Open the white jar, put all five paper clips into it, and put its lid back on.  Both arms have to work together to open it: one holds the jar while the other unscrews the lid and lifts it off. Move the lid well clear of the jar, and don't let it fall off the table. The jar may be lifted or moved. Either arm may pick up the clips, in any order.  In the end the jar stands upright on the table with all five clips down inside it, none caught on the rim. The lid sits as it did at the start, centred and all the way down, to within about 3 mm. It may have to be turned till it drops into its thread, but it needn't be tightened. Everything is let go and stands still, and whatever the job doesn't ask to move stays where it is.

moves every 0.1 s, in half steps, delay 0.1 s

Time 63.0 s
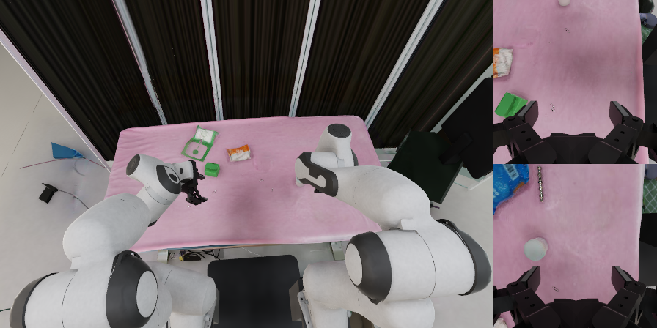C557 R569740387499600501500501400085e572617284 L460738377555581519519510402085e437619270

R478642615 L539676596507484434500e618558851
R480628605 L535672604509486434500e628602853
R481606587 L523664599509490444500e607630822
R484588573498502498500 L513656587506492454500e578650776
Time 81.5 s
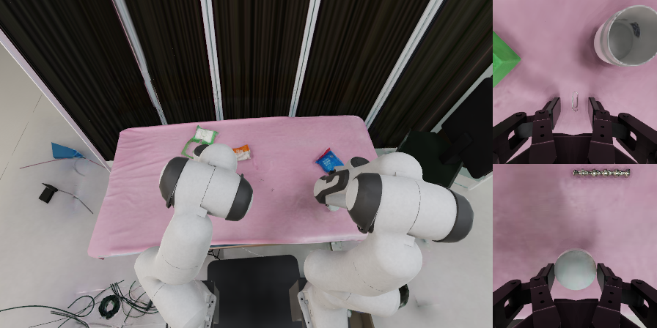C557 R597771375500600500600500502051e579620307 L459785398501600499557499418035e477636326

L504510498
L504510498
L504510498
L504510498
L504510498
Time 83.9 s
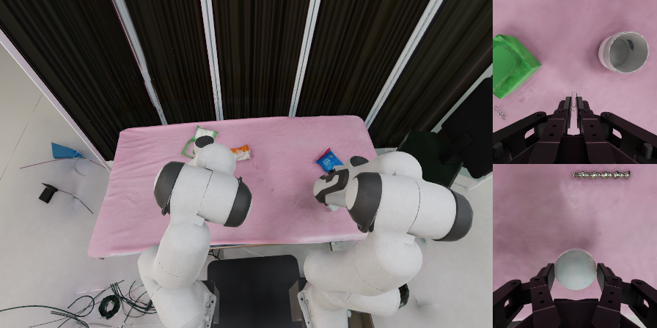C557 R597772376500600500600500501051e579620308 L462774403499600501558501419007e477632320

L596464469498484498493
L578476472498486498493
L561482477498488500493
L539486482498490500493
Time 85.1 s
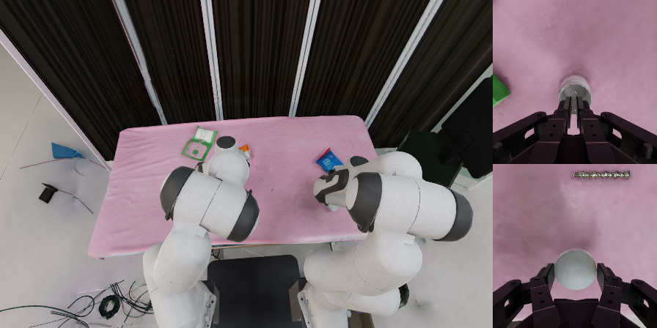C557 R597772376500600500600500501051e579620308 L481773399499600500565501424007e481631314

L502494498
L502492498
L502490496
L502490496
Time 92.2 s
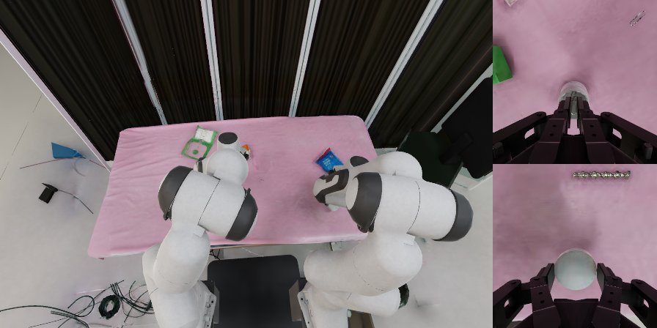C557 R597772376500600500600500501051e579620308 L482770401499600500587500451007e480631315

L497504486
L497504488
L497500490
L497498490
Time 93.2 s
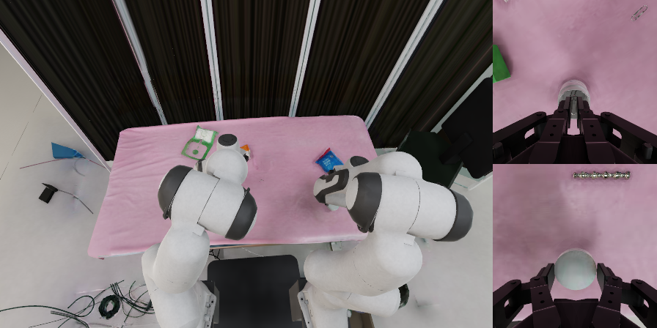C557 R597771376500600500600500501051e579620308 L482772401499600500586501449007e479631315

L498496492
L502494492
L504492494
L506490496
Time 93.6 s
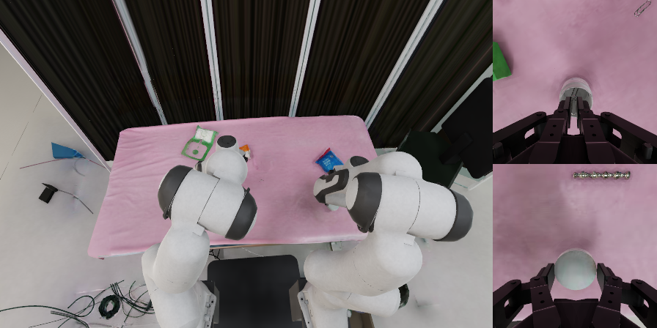C557 R597772376500600500600500501051e579620308 L481772400499600500586501449007e479631315

L506490496
L506490496500498496514
L506490496500498496508
L496484502500500496508
L486478505
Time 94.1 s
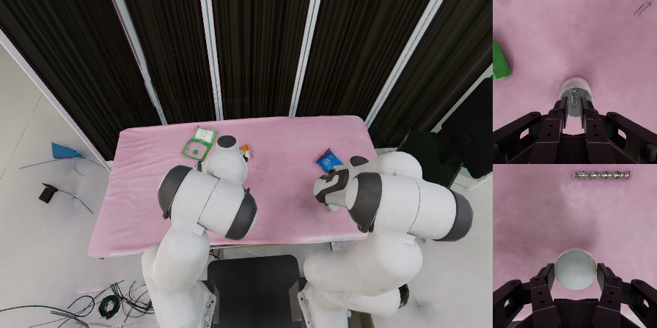C557 R597772376500600500600500501051e579620308 L481772400499600500586501449016e479631315

L445466527500504496500
L407456547500506496500
L370454567500508496500
L352458576498510496500
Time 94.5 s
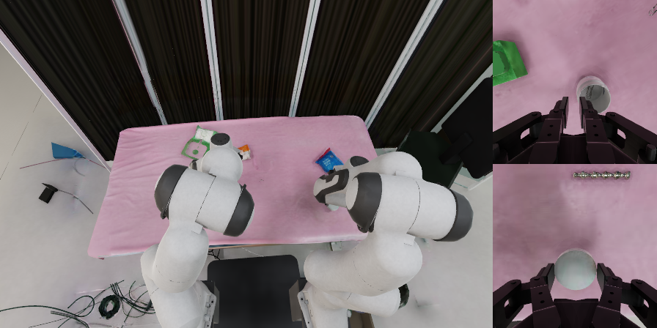C557 R597772376500600500600500501051e579620308 L473771404499600502585502448015e477631317

L354468574496510498517
L364478573496510498517
L386490566496510500516
L407502563496510502500
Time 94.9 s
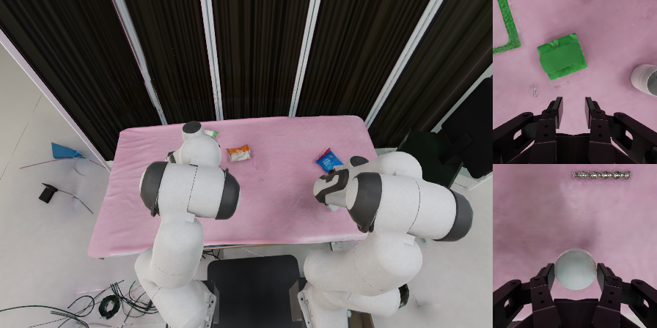C557 R597772376500600500600500501051e579620308 L449765414501600503583500444030e469631323

L433524553496508502500
L450542545494506502500
L470564534494504502500
L481578527494502502500e505556564
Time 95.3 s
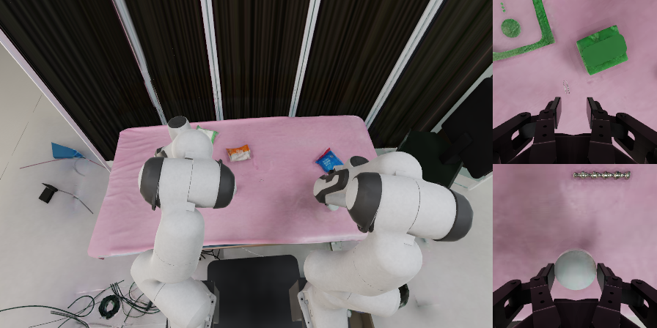C557 R597772376500600500600500501051e579620308 L437767421501600503581500441032e467635330

L491580520e505554558
L497574520
L499554518
L499538520
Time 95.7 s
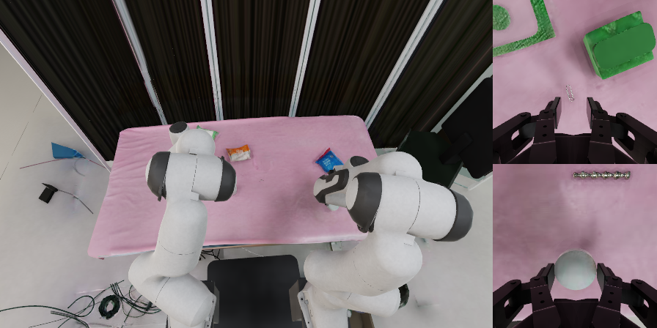C557 R597772376500600500600500501051e579620308 L435779421501600500580499440032e467641337

L501522520
L501514520
L499510518
L499510516
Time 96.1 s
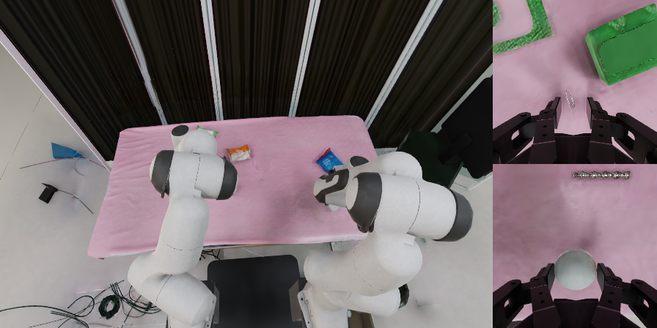C557 R597772376500600500600500501051e579620308 L435783421501600500580499440032e467644340

L499510510
L500512506
L502510506
L502508506
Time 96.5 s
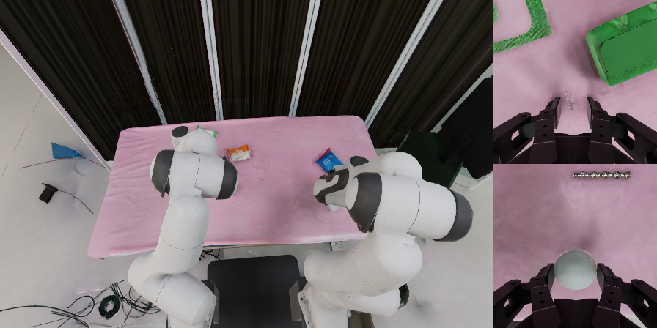C557 R597772376500600500600500501051e579620308 L435785421501600500580499440032e467645340

L500504506
L500504506
L502504506
L502504506
L502504506
L502504506
L502504506
L500504506
L502504506
L502504506
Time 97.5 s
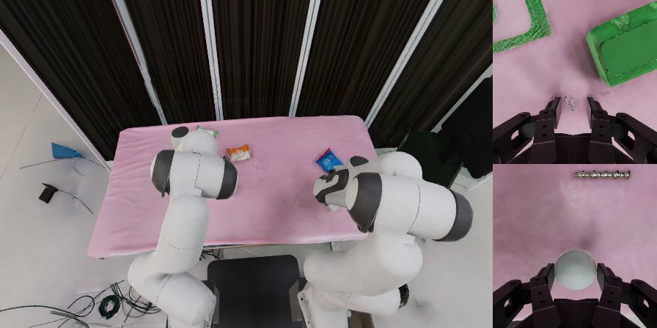C557 R597771376500600500600500501051e579620308 L435785421501600500580499440032e467645341

L502504506
L502504506
L502504506
L502502506500502500468
L502500506500502500468
L502498504500500500469
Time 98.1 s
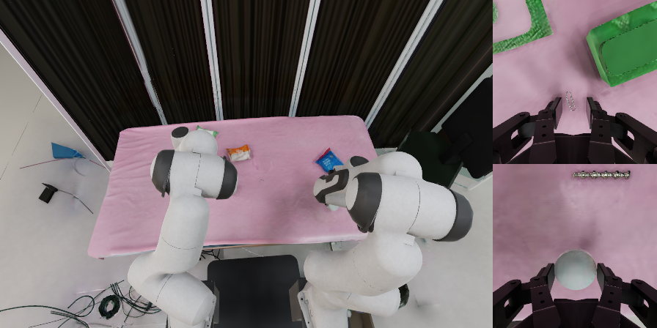C557 R597771376500600500600500501051e579620308 L435785422501600500580499440023e467645341

L500502502500500502484
L500494500500500500493
L500486498498500500493
L500458498498500500493
L500432498
L511406491
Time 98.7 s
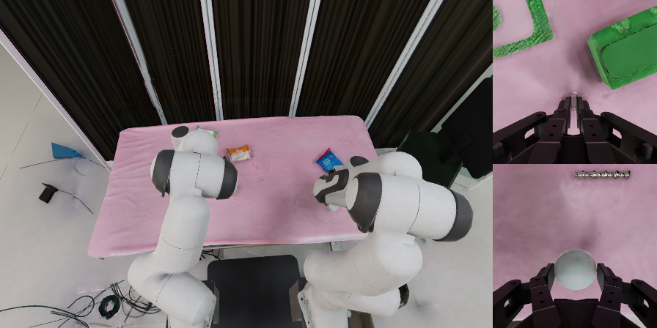C557 R597771376500600500600500501051e579620308 L435784423501600502580500440007e468645340

L521386479496504500493
L563384451496512500493
L598390423494518500493
L634414395494522498493
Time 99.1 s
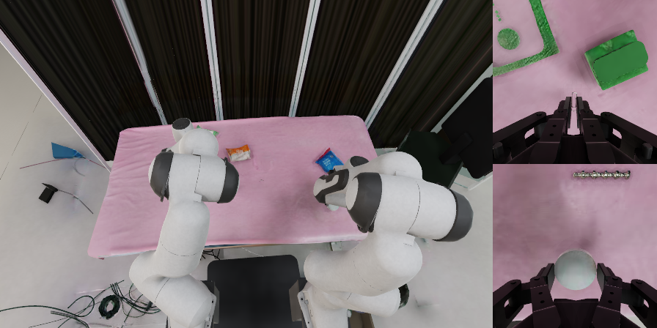C557 R597771376500600500600500501051e579620308 L439773425500600504576503436007e469640334

L651434378492526498493
L647454378492526498493
L632468385494526500493
L605476399496522500493
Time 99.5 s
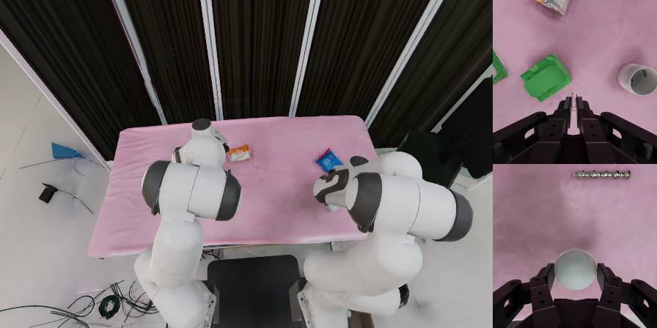C557 R597772376500600500600500501051e579620308 L463765414501600502566501425007e470631321

L587482412498520502493
L562488427498514502493
L547492438498510500493e468476466
L529510449498506500493e479486483
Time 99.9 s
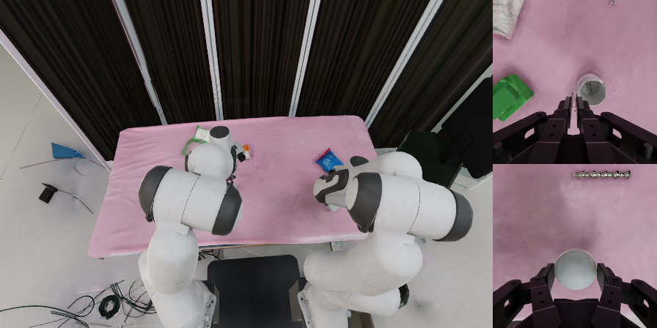C557 R597772376500600500600500501051e579620308 L478764405501600501557501418007e471627315

L514524459
L498530468
L491534476
L489526483
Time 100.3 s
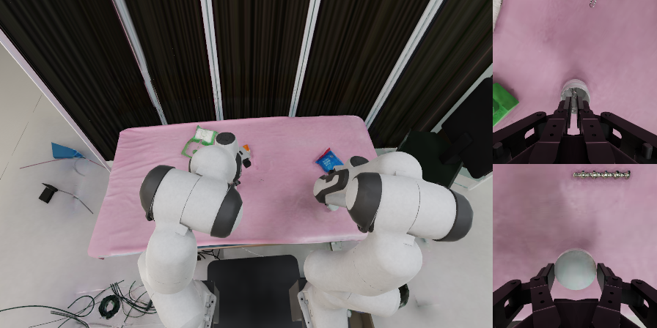C557 R597772376500600500600500501051e579620308 L482768401501600502555501416007e472627314

L489520487
L491510489
L493502490
L494498492
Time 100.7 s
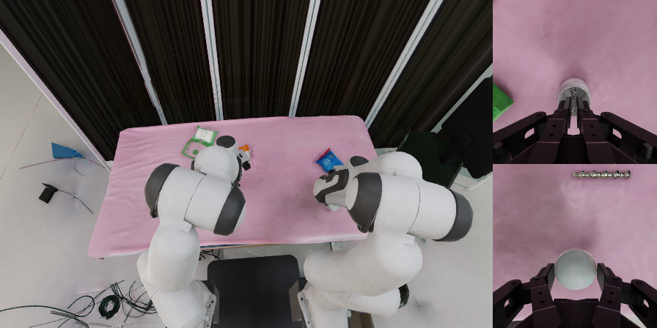C557 R597772376500600500600500501051e579620308 L482771400501600501556501417007e473629316

L494496492
L494496492
L494496492
L496496492
L497496490
L499496490
L499496490
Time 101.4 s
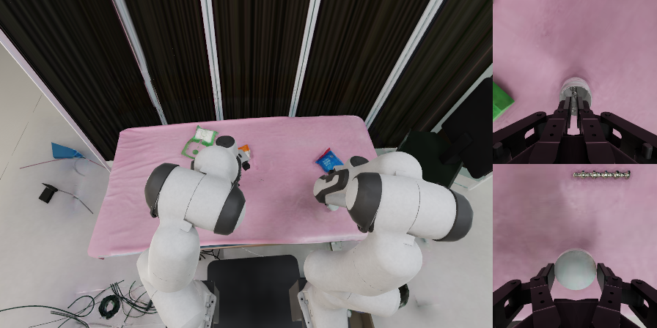C557 R597772376500600500600500501051e579620308 L481772400500600501556501417007e473629316

L499496490
L499496490
L499496490
L499496490
L501496490
L501496490
L502494492
L502494494
L502494494
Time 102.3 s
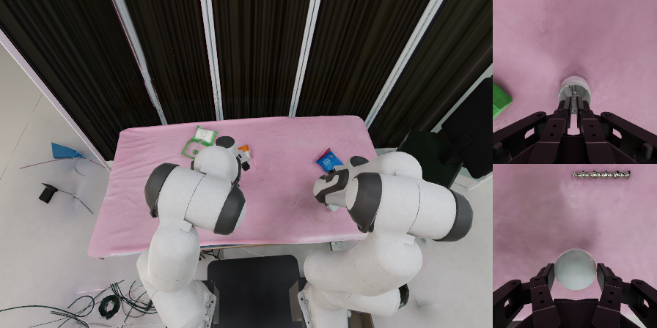C557 R597772376500600500600500501051e579620308 L481772400500600501556501417007e473629316

L502494494
L502494494498502498514
L502492496500502498508
L512486501500504500508
L522480505500506500500
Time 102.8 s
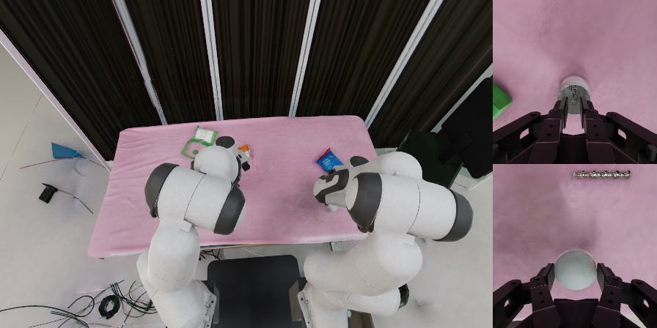C557 R597772376500600500600500501051e579620308 L481772399500600501555501417016e473629316

L561468523500516500500
L598458539498526500500
L627466553498532502500
L639482563498536504500
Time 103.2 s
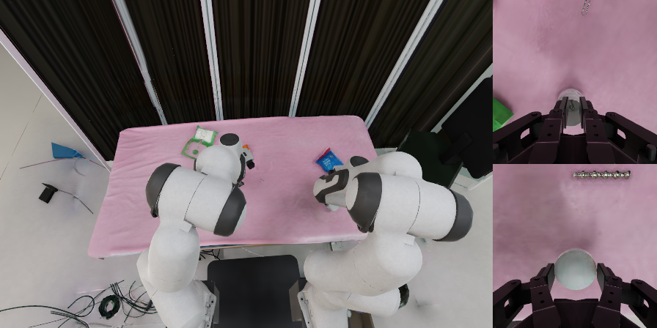C557 R597772376500600500600500501051e579620308 L489769402503600501550499413015e474629316

L627524567500536508518
L611564566499534510518
L587588561499528512517
L571598554497524510505
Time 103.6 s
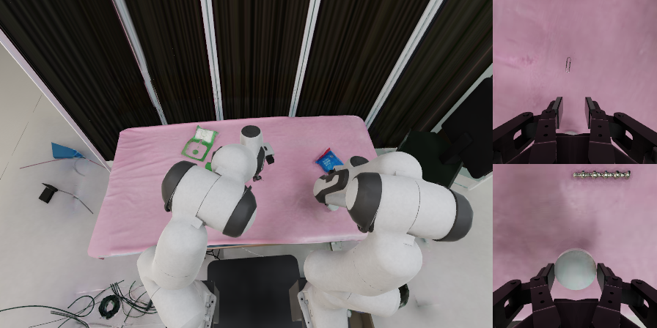C557 R597772376500600500600500501051e579620308 L510768409504600501534500406031e481634319

L552582547498516506500
L538562540498512504500
L524538533500506502500
L515522525
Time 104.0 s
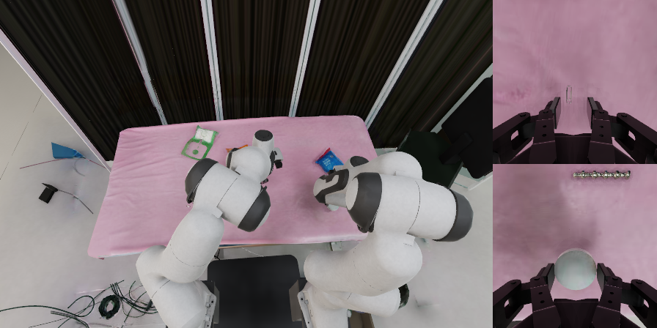C557 R597772376500600500600500501051e579620308 L517781413501600500525500403033e489644326

L511514519
L507510514
L505512510
L504514506
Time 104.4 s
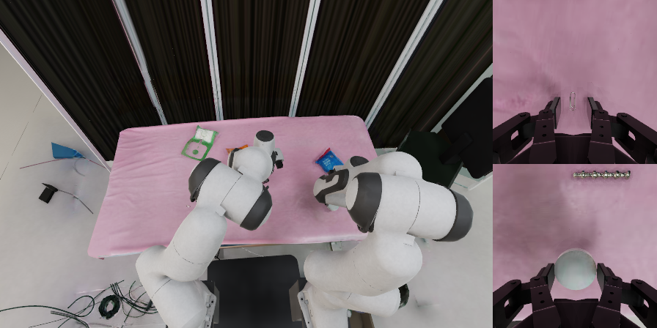C557 R597772376500600500600500501051e579620308 L518783414501600500525500403033e490646328

L504516504
L502516504
L502512506
L502508506
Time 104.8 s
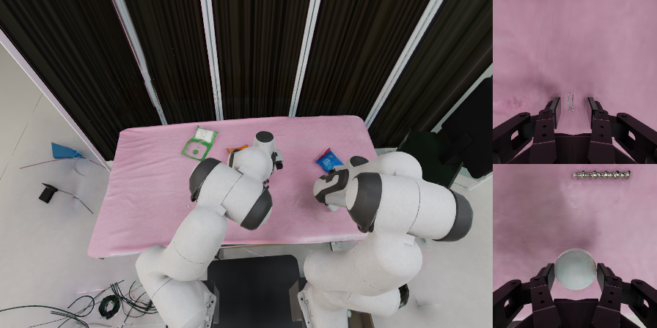C557 R597772376500600500600500501051e579620308 L518784414501600499525499403033e490647328

L502506508
L504504508
L504504508
L504504508
L504504508
L504504508
L502504506
L502504506
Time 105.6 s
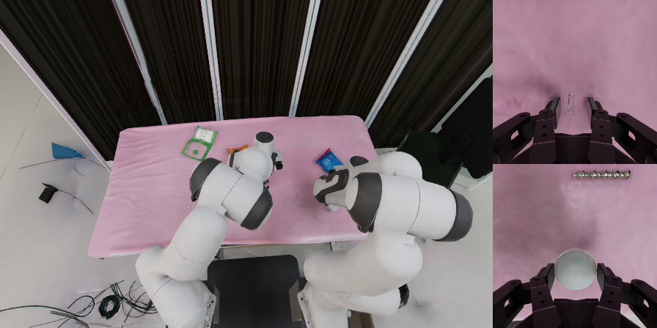C557 R597772376500600500600500501051e579620308 L518785414501600500525500403033e490647328

L502504504
L502502504
L504500504
L504500504
L504500504
L504500504
L504500504
L504500504
hold
